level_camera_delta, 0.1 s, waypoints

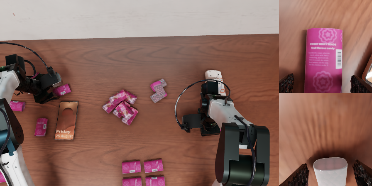R 276 902 264, 21 98 -1, -4 2 100, 54. L -354 897 418, 45 87 20, 42 -2 -91, 60. Camera 920, 0 91 42, 100 0 0

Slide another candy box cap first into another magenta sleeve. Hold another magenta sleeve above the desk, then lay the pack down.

R501500500500499501501 L501506496498500500501
